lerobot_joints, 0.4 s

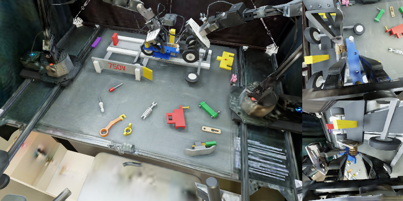R joints -44 -7 40 60 32 4, 190 -108 138, 5 71 -70, -2 -70 -71, 38. L joints 22 17 4 -19 39 34, 154 -38 132, -1 -54 -84, -100 3 0, 37. Camera -563 -161 708, 57 15 -81, 25 -97 -1
{"right_j1.pos": -43.8, "right_j2.pos": -6.6, "right_j3.pos": 40.0, "right_j4.pos": 59.6, "right_j5.pos": 31.8, "right_j6.pos": 4.2, "right_grip.pos": 65, "left_j1.pos": 21.9, "left_j2.pos": 16.9, "left_j3.pos": 4.4, "left_j4.pos": -18.7, "left_j5.pos": 39.0, "left_j6.pos": 34.1, "left_grip.pos": 62}

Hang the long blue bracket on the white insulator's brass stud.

{"right_j1.pos": -44.6, "right_j2.pos": -8.0, "right_j3.pos": 40.1, "right_j4.pos": 57.4, "right_j5.pos": 34.0, "right_j6.pos": 5.5, "right_grip.pos": 64, "left_j1.pos": 21.9, "left_j2.pos": 16.9, "left_j3.pos": 4.4, "left_j4.pos": -18.7, "left_j5.pos": 39.0, "left_j6.pos": 34.1, "left_grip.pos": 42}
